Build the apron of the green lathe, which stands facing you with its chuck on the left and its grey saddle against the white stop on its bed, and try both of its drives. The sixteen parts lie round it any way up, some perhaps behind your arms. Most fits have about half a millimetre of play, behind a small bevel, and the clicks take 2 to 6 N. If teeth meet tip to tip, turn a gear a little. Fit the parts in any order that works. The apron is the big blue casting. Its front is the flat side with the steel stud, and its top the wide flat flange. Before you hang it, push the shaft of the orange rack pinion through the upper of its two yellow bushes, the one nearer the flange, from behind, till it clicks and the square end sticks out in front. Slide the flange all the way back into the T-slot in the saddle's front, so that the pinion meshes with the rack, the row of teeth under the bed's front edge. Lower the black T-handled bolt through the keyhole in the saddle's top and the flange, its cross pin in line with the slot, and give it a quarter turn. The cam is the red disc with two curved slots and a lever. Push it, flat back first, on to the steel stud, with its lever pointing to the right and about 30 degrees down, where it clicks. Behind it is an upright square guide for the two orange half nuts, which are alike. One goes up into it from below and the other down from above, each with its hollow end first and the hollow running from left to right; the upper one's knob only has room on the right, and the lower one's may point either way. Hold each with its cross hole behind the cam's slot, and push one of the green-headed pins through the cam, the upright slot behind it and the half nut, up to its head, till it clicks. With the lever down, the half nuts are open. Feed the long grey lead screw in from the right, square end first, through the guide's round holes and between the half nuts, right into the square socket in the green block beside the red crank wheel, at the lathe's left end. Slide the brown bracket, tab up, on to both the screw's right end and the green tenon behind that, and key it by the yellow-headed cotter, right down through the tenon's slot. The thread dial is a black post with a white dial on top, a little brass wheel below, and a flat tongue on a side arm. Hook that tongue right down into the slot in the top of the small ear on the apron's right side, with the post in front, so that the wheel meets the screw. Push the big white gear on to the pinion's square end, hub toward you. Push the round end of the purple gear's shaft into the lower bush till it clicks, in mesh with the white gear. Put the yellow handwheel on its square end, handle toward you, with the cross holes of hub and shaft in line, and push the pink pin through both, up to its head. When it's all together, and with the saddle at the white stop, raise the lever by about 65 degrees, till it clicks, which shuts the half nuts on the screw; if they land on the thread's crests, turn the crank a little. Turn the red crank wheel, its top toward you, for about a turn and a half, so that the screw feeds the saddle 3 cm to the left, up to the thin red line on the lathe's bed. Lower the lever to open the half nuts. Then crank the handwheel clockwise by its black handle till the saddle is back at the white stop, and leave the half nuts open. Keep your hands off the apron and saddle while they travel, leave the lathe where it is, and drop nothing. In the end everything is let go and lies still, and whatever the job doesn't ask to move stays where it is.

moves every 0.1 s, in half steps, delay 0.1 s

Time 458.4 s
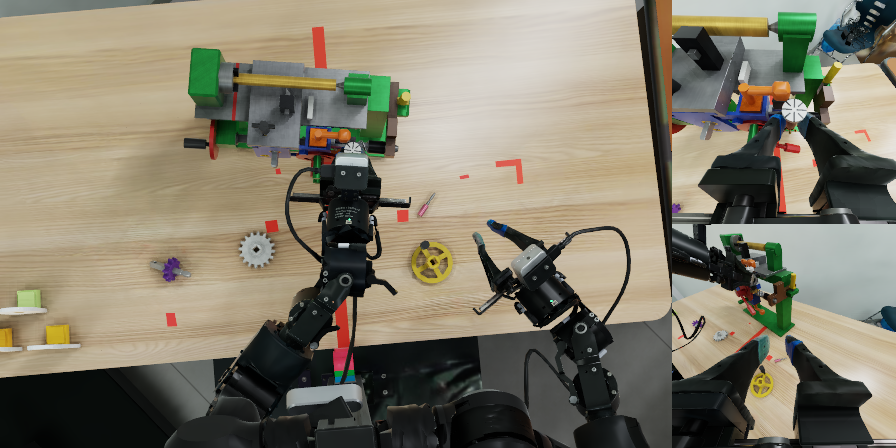C585 R550809276437527572576505565019e587772187 L508812302511553584599495490014e471801216

L498512496
L498510496
L498508496
L498508496
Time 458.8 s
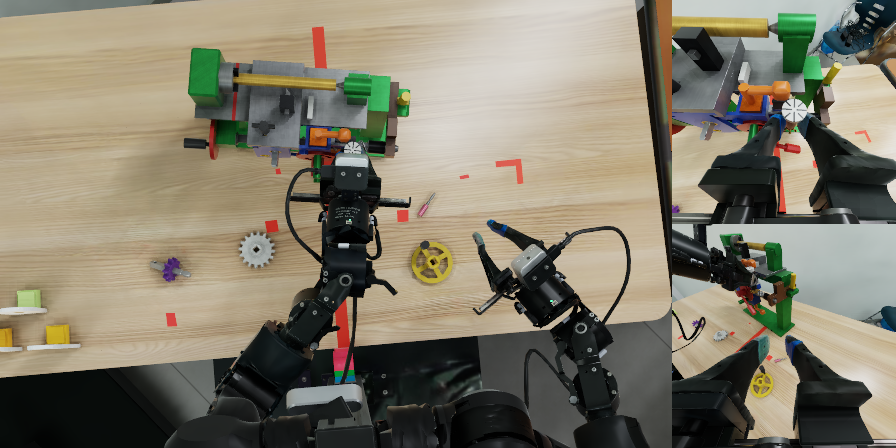C585 R550809276437527572576505565019e587772187 L508812302511552585599495491014e471801216

L498508496
L498508498
L498508498
L498508498
L500500500500500500490
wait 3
L500498498
L500496496
L500500496
L502496502
L500498502
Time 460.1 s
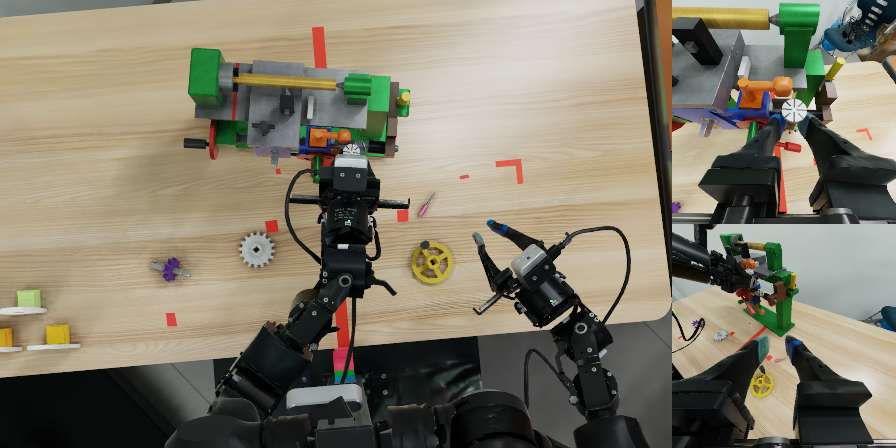C585 R550809276437527572576505565019e587772187 L507813302511553584599495491014e471801216

L502498502
L500500502
L500500502
hold
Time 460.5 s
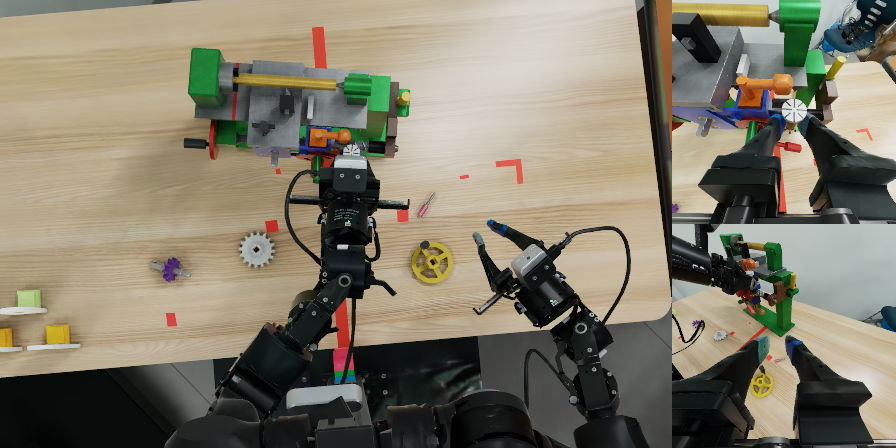C585 R550809276437527572576505565019e587772187 L507814302511553584599494491014e471801215

L500496502
L500494502
L500494502
L500494502
L500494502
L500496502
hold
L502498498
L502498496498502500490
L502506496
L500510500
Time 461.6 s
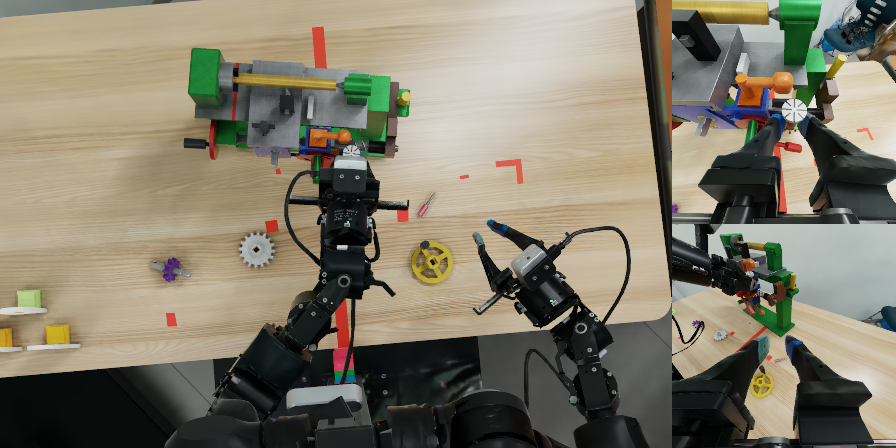C585 R550809276437527572576505565019e587772187 L507814301511553584599495490014e471802215

L500514498
L501514494496500500490
L501514492
L501516492492500499490
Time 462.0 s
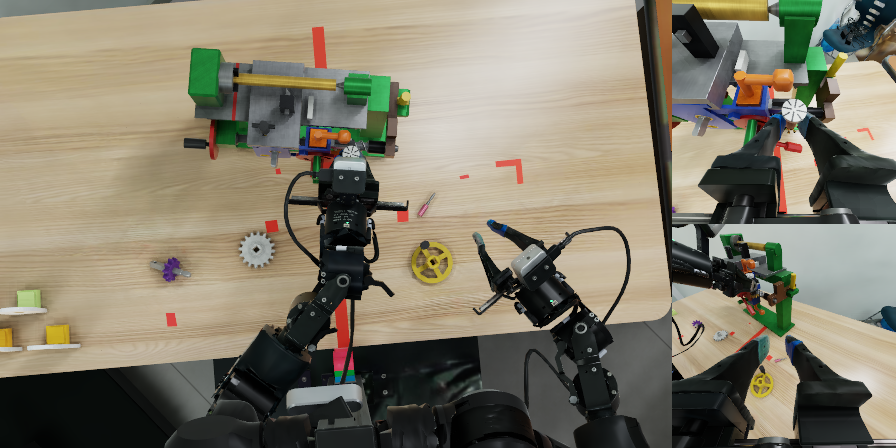C585 R550809276437527572576505565019e587772187 L507815301511553584599494490014e471802215

L501516492492500499490
L503514492492500499490
L503514492494500499490
L503514492494500499490
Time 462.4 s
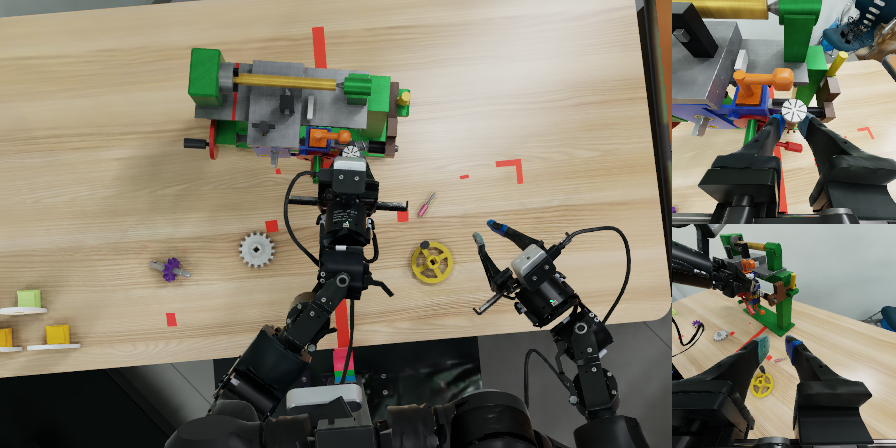C585 R550809276437527572576505565019e587772187 L507815301512553584599495490015e471802214

L503514492494500499490
L501512494
L501512494
L503512494
L503512492494500499514
L503512494494500499507
L503510494
L500494504
L500492504
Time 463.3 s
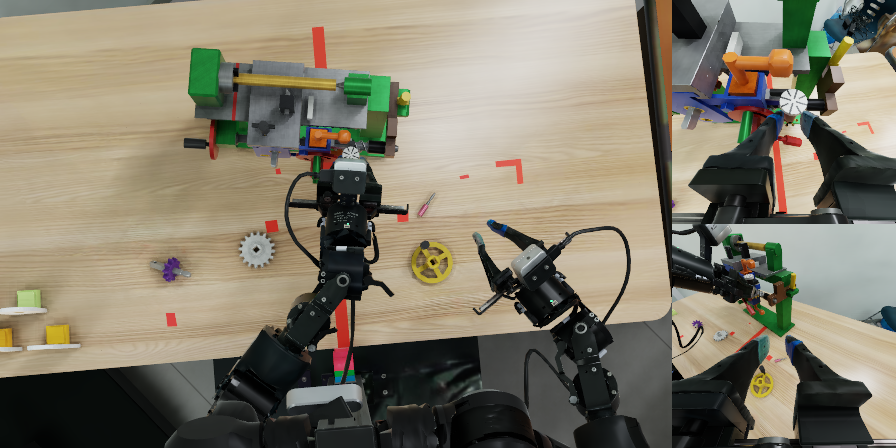C585 R550809276437527572576505565019e587772187 L508818300512557581599493490021e470802214

L500492504
L500494502
L498480478
L499466452
L506496444492514501518
L513536449482526502518
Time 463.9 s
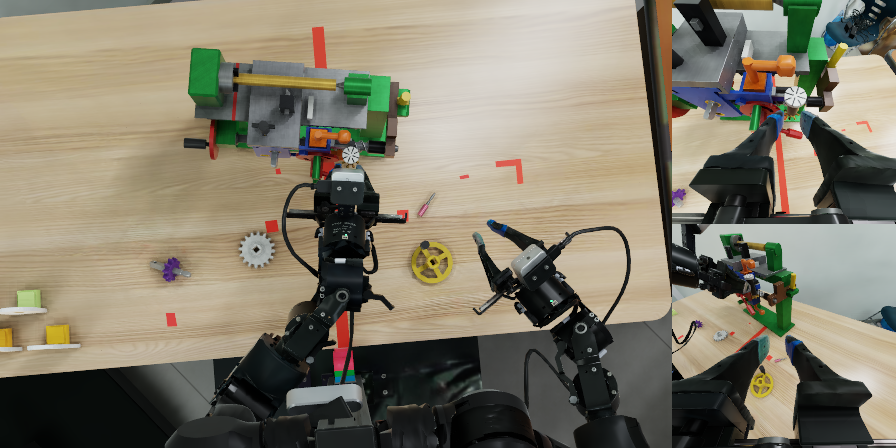C585 R550809276437527572576505565019e587772187 L507814295512557582599494490025e469802212

L505562456477530506511
L504564458477530506500
L494566461477528508500
L488566463475528507500
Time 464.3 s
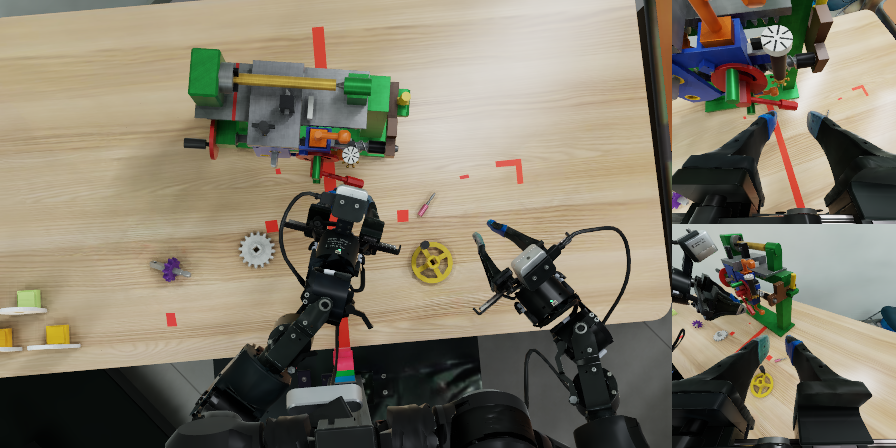C585 R550809276437527572576505565019e587772187 L508825286525568569595495471039e463803208

L486544476483516506500
L476542481487514509500
L470550479483520512500
L465544484485514512500e467492509
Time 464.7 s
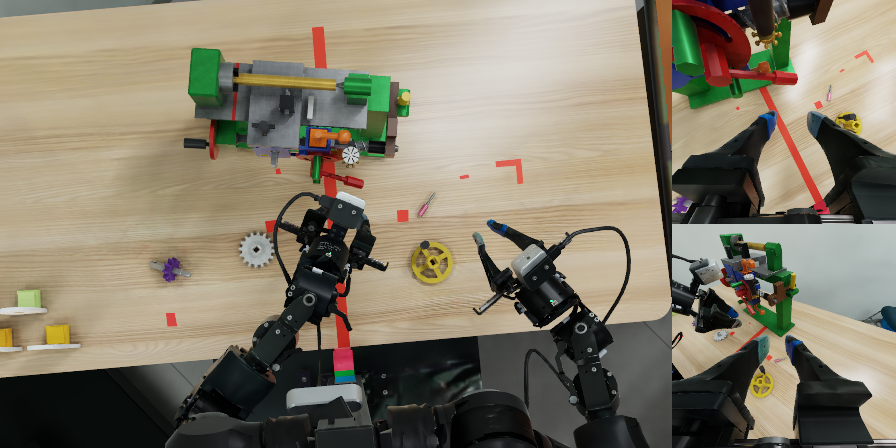C585 R550809276437527572576505565019e587772187 L506835281530577556591496458039e457802208

L461540486487512513500
L455542487486516515500
L455542485484514514500
L451536489484512514500
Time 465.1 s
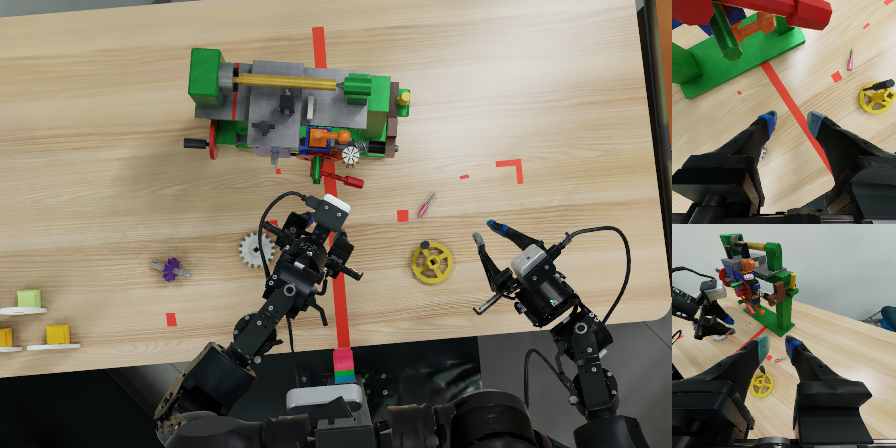C585 R550809276437527572576505565019e587772187 L497844277527586544586499450039e451801209

L443536488482514514500
L445532488484510514500
L443526490480510516500
L443522488476512516500
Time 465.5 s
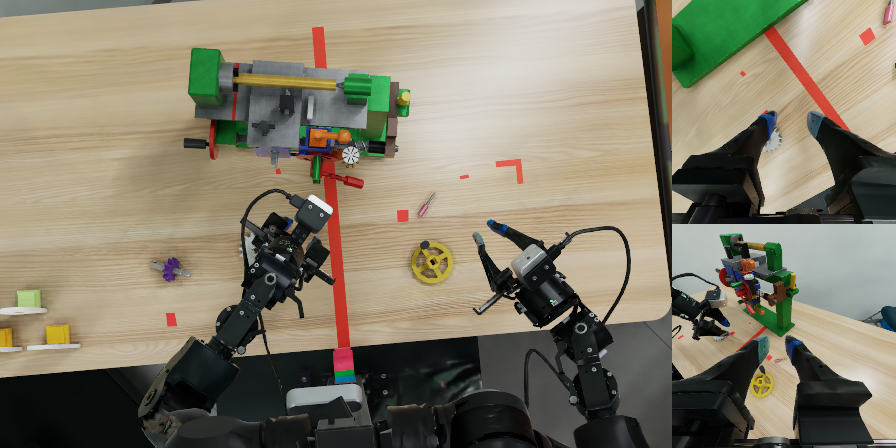C585 R550809276437527572576505565019e587772187 L487852273521593530581501441039e446799211

L452514495485508512500
L461510492483508510500
L465508486477510510500
L463504492481508510500
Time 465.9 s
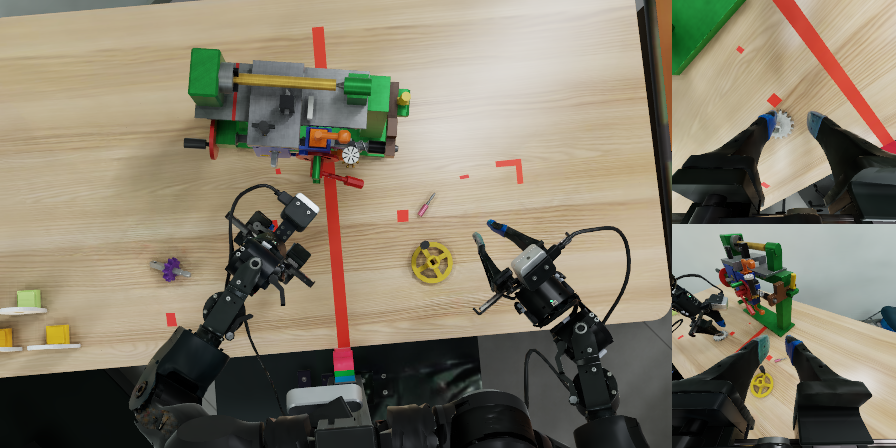C585 R550809276437527572576505565019e587772187 L478855271514598515577499436039e444797214

L471498493485508507500
L477496492485508507500
L481496494485508507500
L484496496487506505500
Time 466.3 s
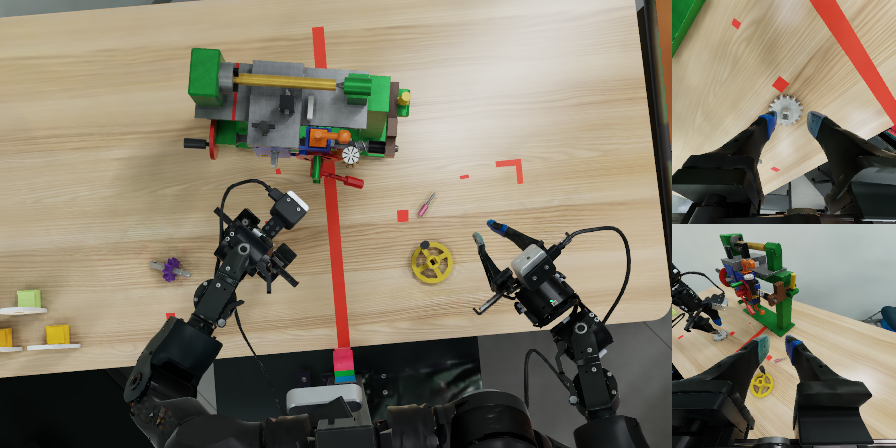C585 R550809276437527572576505565019e587772187 L473855270510599505574496433039e443795217

L488496497492506503500
L491494491489510507500
L489490487483514510500
L495492493489510507500e492486523
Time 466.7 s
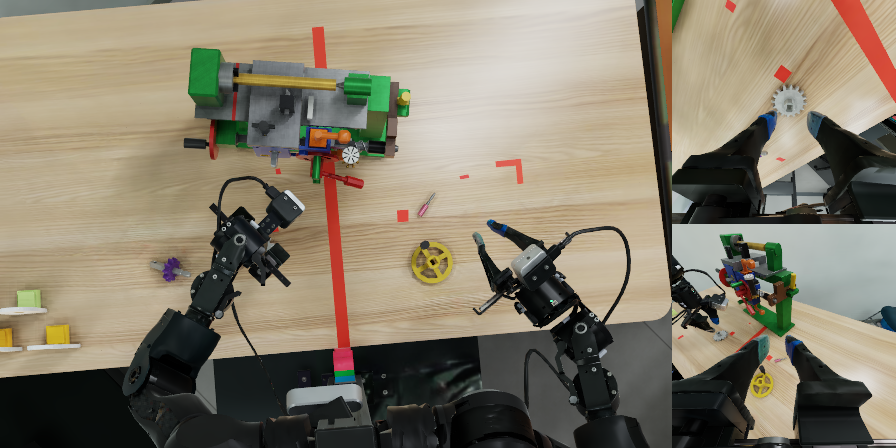C585 R550809276437527572576505565019e587772187 L470854268504600496570494429039e442794219

L502496500e490488515
hold
hold
hold
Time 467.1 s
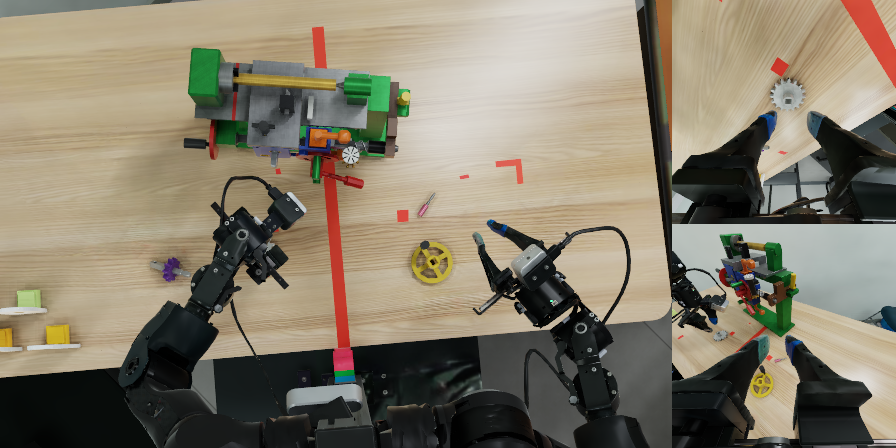C585 R550809276437527572576505565019e587772187 L470854267502600492568493427039e442793222

hold
L502516502
L500530502
L498536498500498500500
L502524498
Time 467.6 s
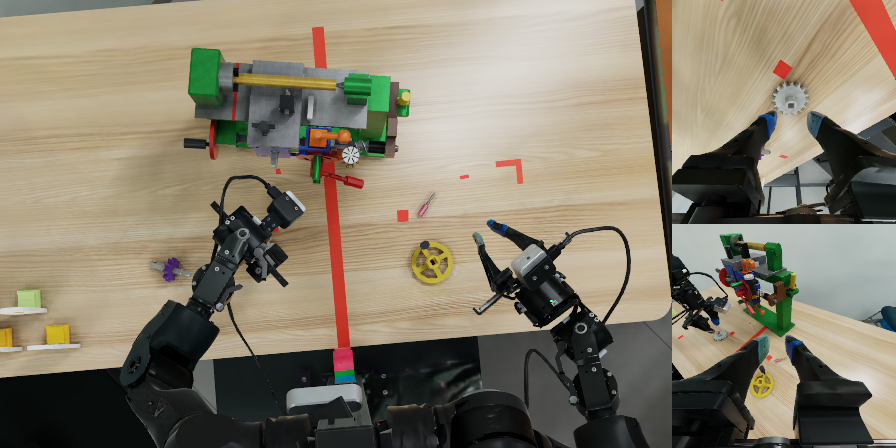C585 R550809276437527572576505565019e587772187 L469857268502600494569494428039e442793222

L504518496
L504518496
L502520496e499496508
L502516496e497494510
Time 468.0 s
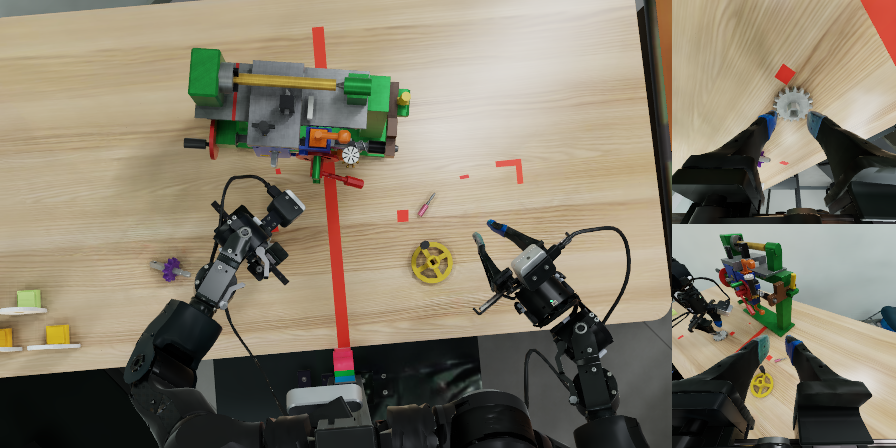C585 R550809276437527572576505565019e587772187 L470861268503600494569494428039e443793223

L500514496
L496512504
L498514500
L500510498500500502461
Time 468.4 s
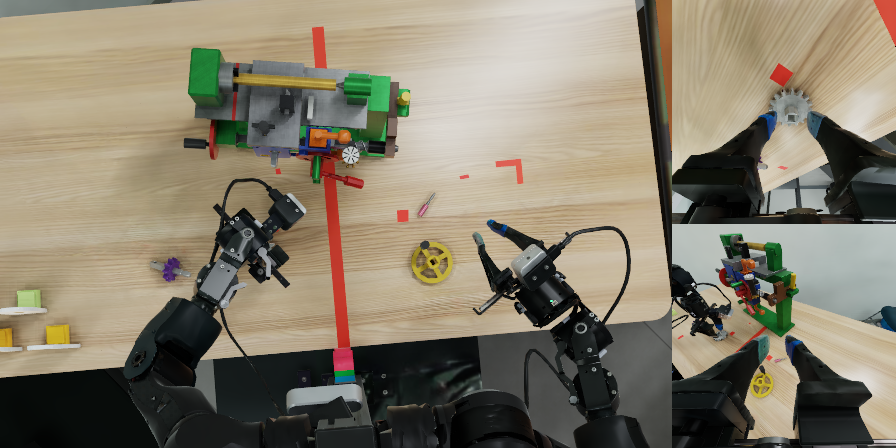C585 R550809276437527572576505565019e587772187 L469863267503600494569494428039e443793223

L504504498500502500461
L504502498500502500475
L504502498500500500484
L504502498500500498484
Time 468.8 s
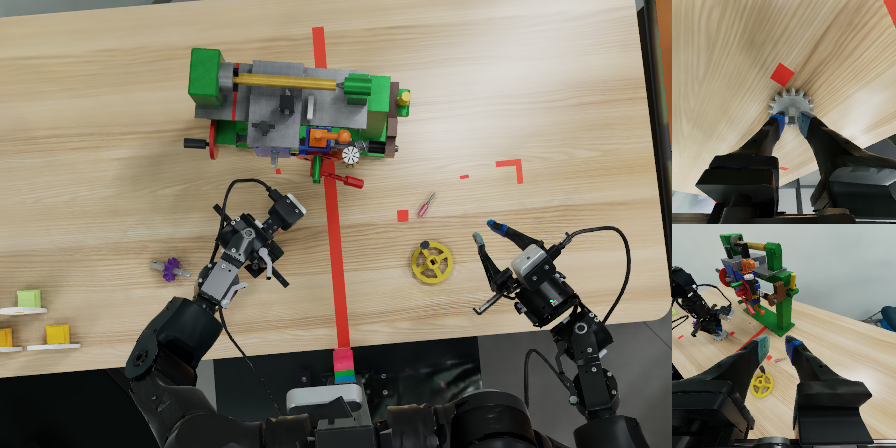C585 R550809276437527572576505565019e587772187 L469864268502600494569494428016e443793223

L504502498500500498484
L504500500
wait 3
L502470500502498498490
L502440500504496496490
